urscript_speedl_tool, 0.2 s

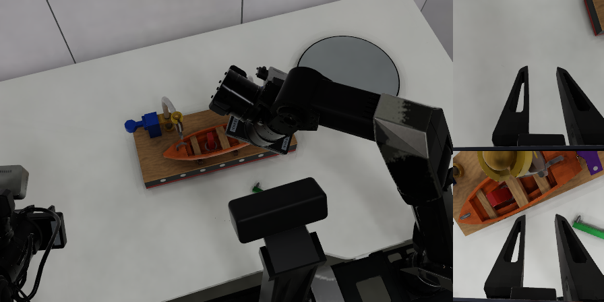R 39 769 417, -22 92 34, 93 30 -21, 28. L -286 717 259, -3 71 70, 100 0 5, 29. Camera 902, 0 89 45, 100 0 0

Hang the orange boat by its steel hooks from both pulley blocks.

speedl(in_tool([-0.018, -0.021, 0.020, 0.00, 0.37, -0.56]), a=5) # right
rq_move(179) # right
speedl(in_tool([0.000, 0.000, 0.000, 0.00, 0.00, 0.00]), a=5) # left
rq_move(179) # left
